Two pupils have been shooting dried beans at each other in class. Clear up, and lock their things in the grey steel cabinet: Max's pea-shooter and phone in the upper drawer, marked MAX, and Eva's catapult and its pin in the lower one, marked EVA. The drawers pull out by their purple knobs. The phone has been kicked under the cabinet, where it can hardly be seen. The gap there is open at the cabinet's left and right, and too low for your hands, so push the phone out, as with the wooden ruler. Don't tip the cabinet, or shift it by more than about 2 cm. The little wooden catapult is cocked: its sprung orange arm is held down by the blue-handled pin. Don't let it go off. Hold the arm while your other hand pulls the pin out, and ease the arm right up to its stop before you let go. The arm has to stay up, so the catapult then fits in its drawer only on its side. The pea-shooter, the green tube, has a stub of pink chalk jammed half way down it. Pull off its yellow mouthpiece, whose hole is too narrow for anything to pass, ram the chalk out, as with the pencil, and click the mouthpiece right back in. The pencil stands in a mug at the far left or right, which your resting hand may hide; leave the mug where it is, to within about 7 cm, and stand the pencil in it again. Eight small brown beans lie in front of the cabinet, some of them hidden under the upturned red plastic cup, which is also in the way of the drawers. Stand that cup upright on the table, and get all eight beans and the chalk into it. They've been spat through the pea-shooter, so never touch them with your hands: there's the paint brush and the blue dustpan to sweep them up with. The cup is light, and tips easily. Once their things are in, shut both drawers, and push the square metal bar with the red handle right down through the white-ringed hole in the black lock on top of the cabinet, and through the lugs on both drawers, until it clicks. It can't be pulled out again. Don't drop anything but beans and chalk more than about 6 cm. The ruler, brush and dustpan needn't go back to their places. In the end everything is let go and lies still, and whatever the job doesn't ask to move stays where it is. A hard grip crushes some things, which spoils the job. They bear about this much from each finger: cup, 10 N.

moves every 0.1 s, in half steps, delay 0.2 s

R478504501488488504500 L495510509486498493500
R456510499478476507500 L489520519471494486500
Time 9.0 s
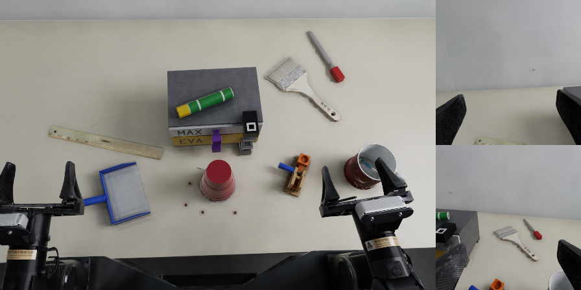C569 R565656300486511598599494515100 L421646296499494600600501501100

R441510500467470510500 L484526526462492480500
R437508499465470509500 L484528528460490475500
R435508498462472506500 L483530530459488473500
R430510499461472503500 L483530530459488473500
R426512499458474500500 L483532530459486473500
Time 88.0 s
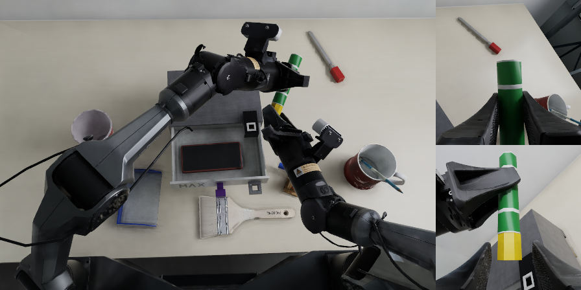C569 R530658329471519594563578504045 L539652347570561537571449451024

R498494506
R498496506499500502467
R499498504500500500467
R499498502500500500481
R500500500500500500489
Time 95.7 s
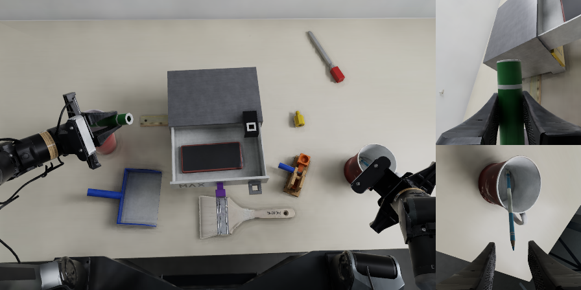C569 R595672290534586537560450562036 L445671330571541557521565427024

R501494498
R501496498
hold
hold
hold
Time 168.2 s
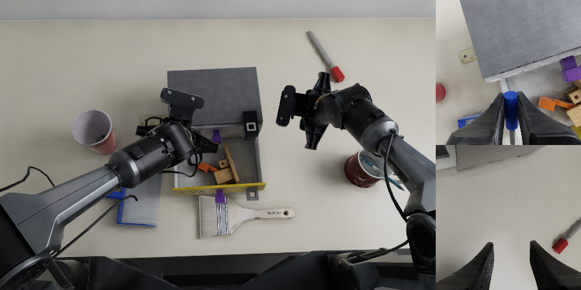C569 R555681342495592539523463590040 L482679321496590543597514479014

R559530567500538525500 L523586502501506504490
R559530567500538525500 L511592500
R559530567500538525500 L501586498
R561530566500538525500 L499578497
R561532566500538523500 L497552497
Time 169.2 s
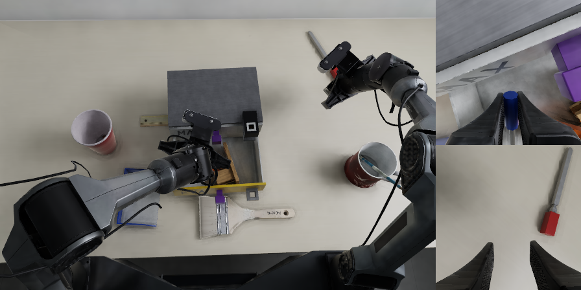C569 R578692368485590542575483564040 L487698322496590544596516476014

R562536554494540528500 L495514496497500503515
R561534555494540528500 L497508497
R543526534495528520500 L499486497
R524518515496516511500 L499462497
R508512503498508506500 L501448498
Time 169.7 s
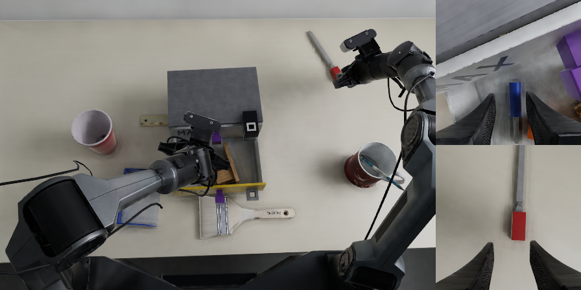C569 R589697378481588543589497545040 L486700321495590544596517476034

R504510499 L502440501
R504508499 L503444503
R504510499 L501458503
R504510499 L500464500
R504508499 L499466502
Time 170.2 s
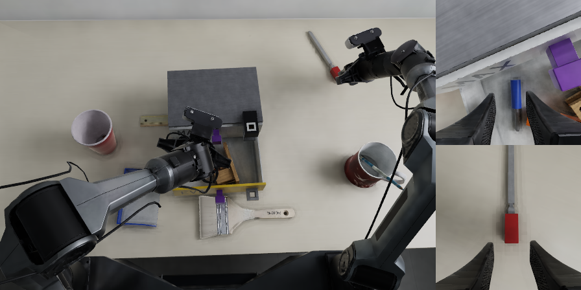C569 R590698379480588543591500542040 L487693321495590543595517475034

R504504499 L501464503
L501464503
L501464503
L501466503
L501470504
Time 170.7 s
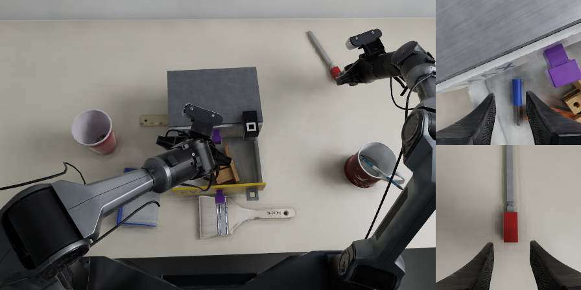C569 R591699379480588543591501541040 L487689321495590543595518475034

L501474504
L499480504
L499482504
L499482504
L499482504
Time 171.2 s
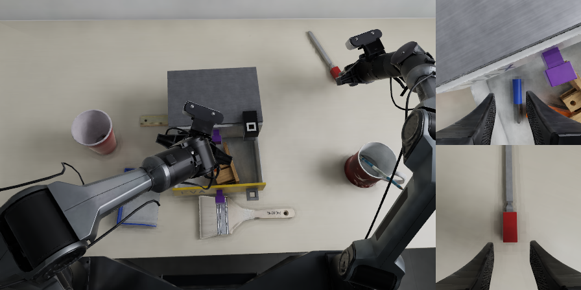C569 R591699379480588543592501540040 L487688321495590543595518474034

L499486504
L499490502
L500496500
hold
hold
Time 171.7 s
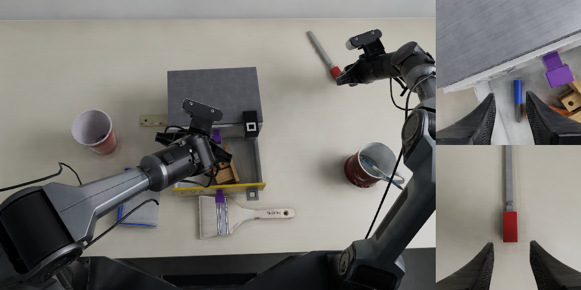C569 R591699379480588543592501540040 L487686321495590543596517476034

hold
R495516509 L502500484497496484500
R491534518 L503500467492492468500
R487548525500502500500 L503502455490490456500
R485552531 L507504450487488453500
R484542534 L508504448489488452500
R485534535 L510502448489486452500
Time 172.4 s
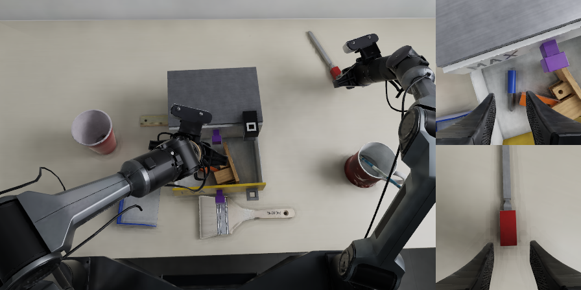C569 R591707381481589542592502538040 L486685315510592539598497481034

R489518526 L509502446494484451500
R494504517 L509500446494482451500
R492502510 L509500444498482451500
R493502508 L507498443498482451500
R494502506501500498460 L507496437502482452472
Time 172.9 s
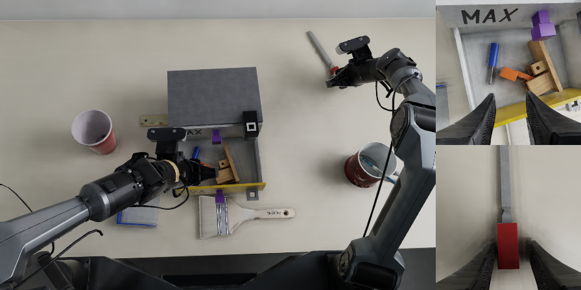C569 R590711384481588544592501538040 L487684304533587536594467493034

R494502506501500498460 L508494431504482453472
R496502505501498498477 L513502428506484458487
R499502502501498498481 L515508427508486460500
R500502500499498497481 L529524442509490475500
R500502500498498499481 L537538460508490488500
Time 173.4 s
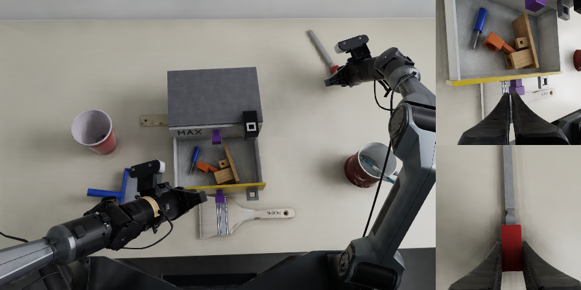C569 R589711385481588544593501537020 L489685287557571541577436504003

R498474499 L545552480508492503500
R498446495 L547564493507494511500
R486422491501492492490 L554564502509494512500
R475402491505484485490 L558562504511494512500
R462400489511476476490 L535540532510494508500
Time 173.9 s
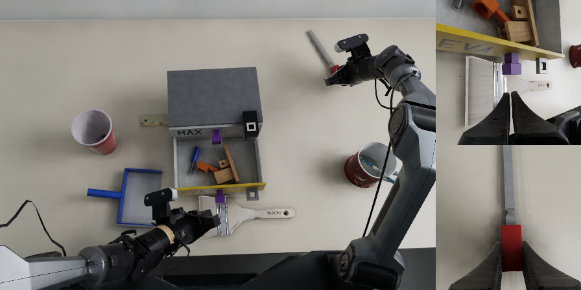C569 R588708384482589542592500539020 L499695281555570546576436506003

R452410481510470472490 L510520561508492503500
R446422472507466468490 L497508582506492500500
R448426473508466467490 L495506585507494498500
R450424474508466465490 L495504585507494498500
R452424473510466465490 L495504585504494499500
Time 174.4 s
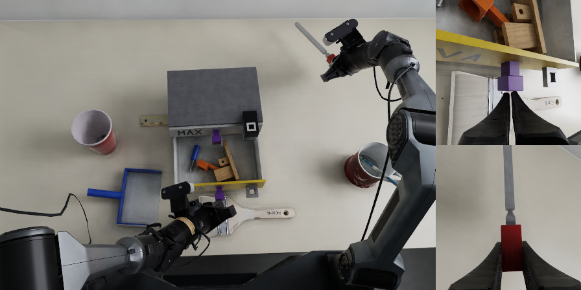C569 R579691382490589545579480558020 L503699292551569551577437508003

R452424473510468465490 L495504587504492499500
R452424473508468465490 L495504587505490498500
R452424473508468465490 L495504587505490498500
R453424471508468465490 L495504585505490498500
R456424469508468465490 L494504578504492499500
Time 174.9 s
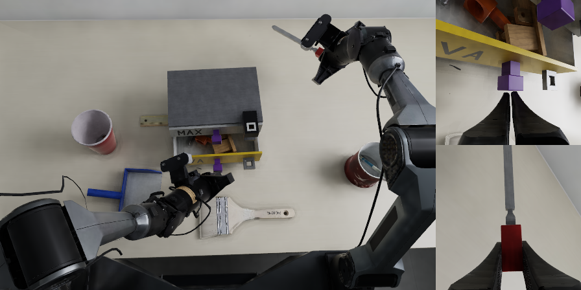C569 R568677378501587549554458573020 L502699309549567556576436511003

R456426469508468467490 L494504570
R456428468508466465490 L497504544
R458428468508466465490 L499506521
R461430467509466463490 L498504516
R463432466509466463490 L498502516
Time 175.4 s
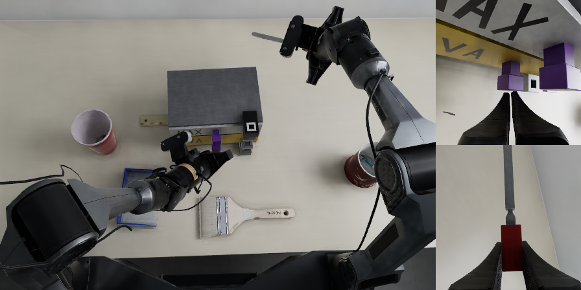C569 R557664374508583556522444580020 L501700319547567557576436512003

R464434464508468465490 L498502493
R465436460508468465490 L499500468503498497500
R468442459508468465490 L490478463513508492500
R470444458509466463490 L480458461523518489500
R473446457509466463490 L476440470531526485500
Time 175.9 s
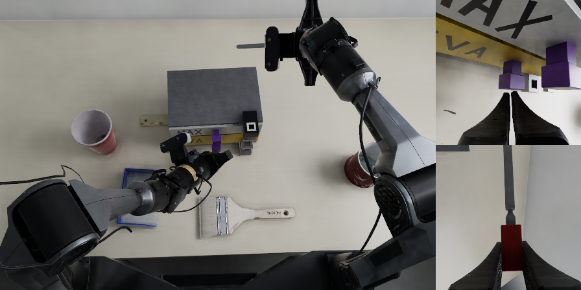C569 R547652368513577563487438578020 L500699317547565559575435512003

R475448455509466463490 L475432481533528484500
R476452453509468463490 L476430485533530484540
R477454452509468463490 L476430483533530484540
R479456450509468463490 L475432481531532483532
R482458449509468463490 L476432479532532482513
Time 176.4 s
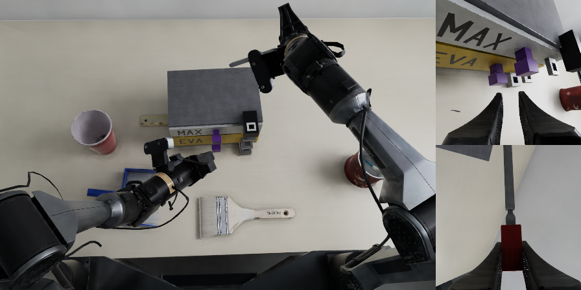C569 R539643360513569571453442566020 L494686315563547562568428485037

R484458448509468463490 L476432477532532482500
R484460448509468463490 L477430475533532484500
R484462448509468463490 L487452476521524488500
R485464446509468463490 L497476478511516493500
R485464446509468463490 L502494482503508497500
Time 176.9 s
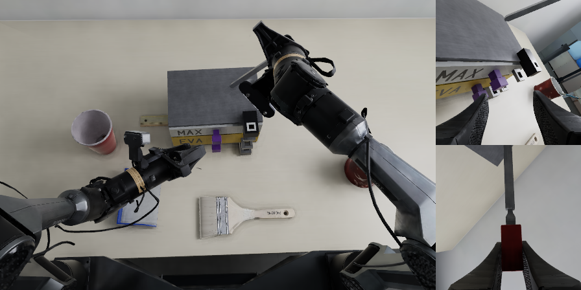C569 R532635350510562578425454547020 L488672314578526557555428458050

R487464447509468463490 L501500485
R486462449511468464490 L501502485
R488462449511468462490 L501502485
R488464449511468462490 L501502490
R488464449510468461490 L503500492
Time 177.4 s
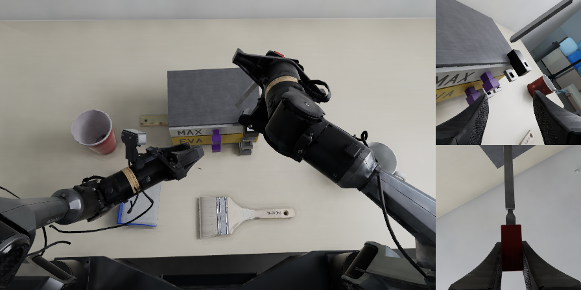C569 R525629340503555583407472522020 L488672313580524555553427456050

R497474465507480473490 L502500494
R500478470506482477490 L501500496
R500480470506484477490
R500480470507482475490
R505484479504488482490
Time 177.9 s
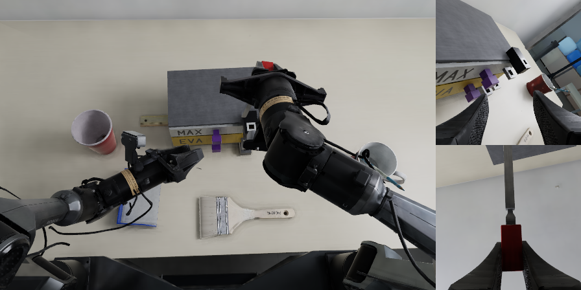C569 R520624332497551586401490502020 L488672312580524554552427455050

R511498487504494489490
R513508492503500492490
R513512494502500494490
R511512493
R510512495503500497490
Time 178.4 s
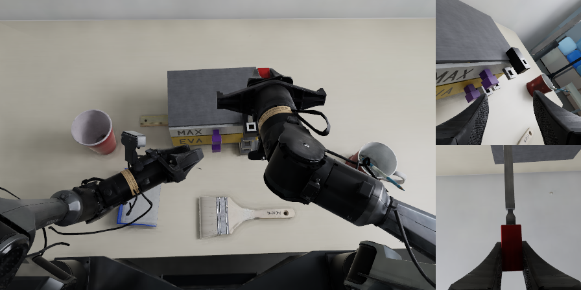C569 R519625330495550586400499495020 L488672312580524554552427455050

R508510494
R506506496504498499490
R505498498
R507494498
R507492498
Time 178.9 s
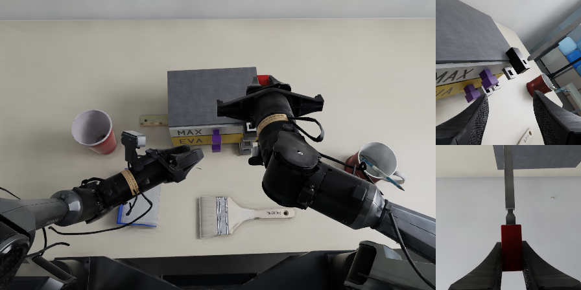C569 R519628329496550586400501495020 L488672312580524554552427455050

R509492499
R509492499
R507494498
R504496499
hold
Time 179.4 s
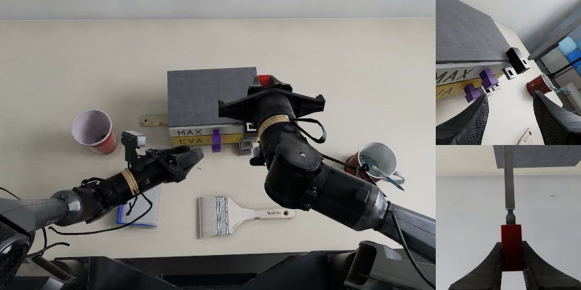C569 R520627329495549587400501494020 L488672312580524554552427455050

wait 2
R498502499
R496502499
R496512499
R498522499
R500532500
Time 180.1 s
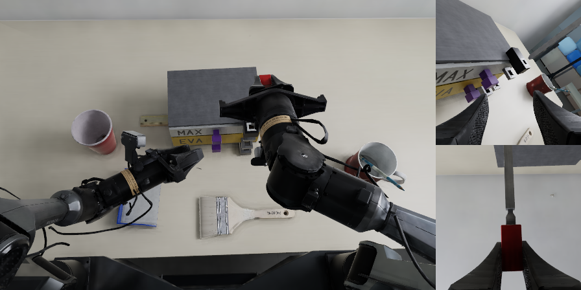C569 R520627329495549587400500494020 L488672312580524554552427455050

R497532501
R497542501
R499552502
R499564502
R499568504
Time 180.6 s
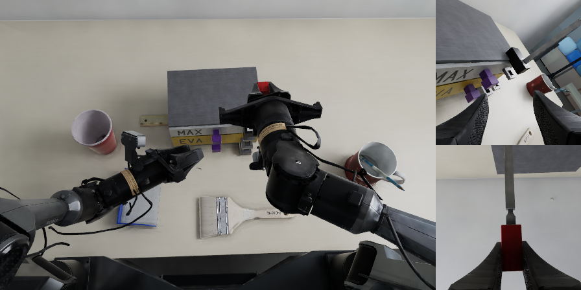C569 R520635328495548587400500494020 L488672312580524554552427455050

R497576503
R497578503497500497490
R499578504
R499584502495502496490
R499588502494502498490
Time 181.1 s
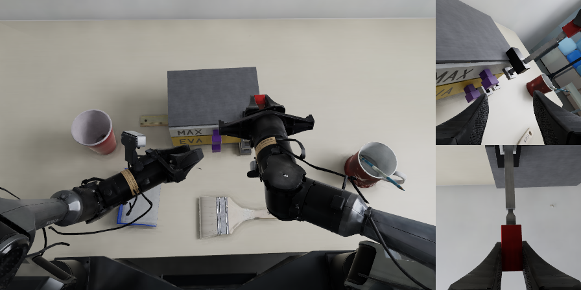C569 R520645328494547588400500493020 L488672312580524554552427455050

R500586500494502498490
R503582499492502497490
R504578495491502495490
R505564493491500495490
R505562491489500494490
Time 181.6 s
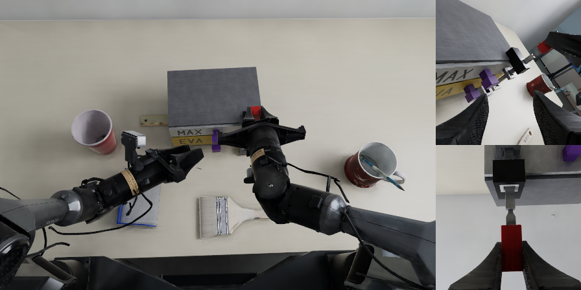C569 R519659329494547588400500494020 L488672312580524554552427455050

R505560491489500494490
R508564490487502493490
R508554490489502494490
R508550490489502494490
R508550488489500494490
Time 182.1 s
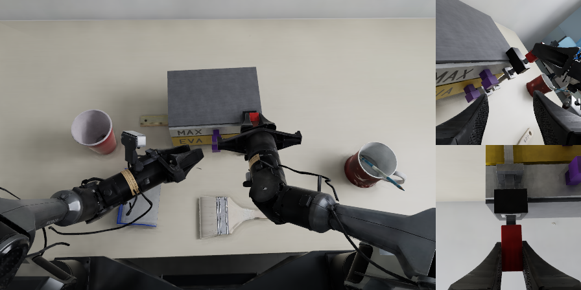C569 R520665329495549587400501494020 L488672312580524554552427455050

R508550488487500493490
R509552486487500493490
R509552486487500493490
R512556485488502492490
R512556485488502492490
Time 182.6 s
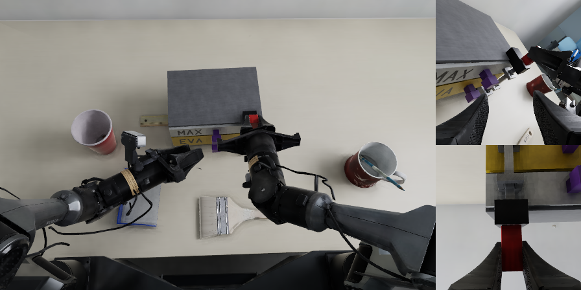C569 R520667329494549587400500493020 L488672312580524554552427455050

R512554485486502491490
R512554485486502491490
R512556485486502491490
R512554485486502491490
R512554485486502491490
R512554485486502491490
R512554485486502491490
R512554485486502491490
R508540488489500494490 L476490513501488509500
R506526494493500495490 L452482523505476517500
R503514497497500497490 L432478531503466522500
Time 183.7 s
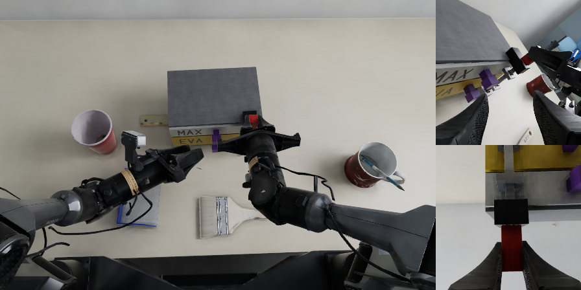C569 R520667329494548587400500493020 L488671312580524555553428455050

R501500498498500499490 L422482534500462523500
L417484536493460521500
R499504497 L416486538489460519500
R499504497498500499527 L416488538483460517500
R501504498498502499527 L418488541482460515500
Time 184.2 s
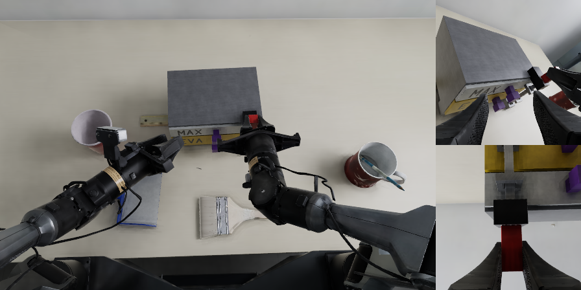C569 R519667329494548587400500493020 L475666317563533571570437467050

R501504498498502499520 L418494539476458513500
R504504499 L419500537473458512500
R504502501 L422506534469460510500
L425510531467462510500
R504490482 L429512528466466507500
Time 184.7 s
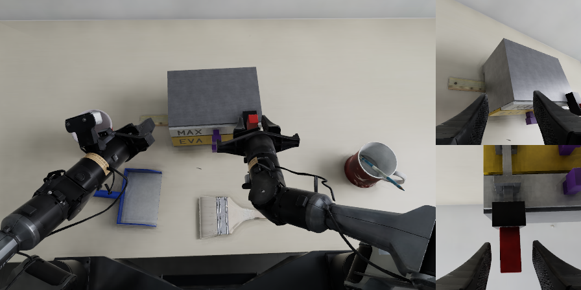C569 R519668329493549587400500493045 L457665325534552578583444501050

R504478463 L431516527463466504500
R506462460 L439522523462470499500
R511456470 L449522518465474498500
R512460479 L461520516471480498500
R508468490 L475514510481486500500
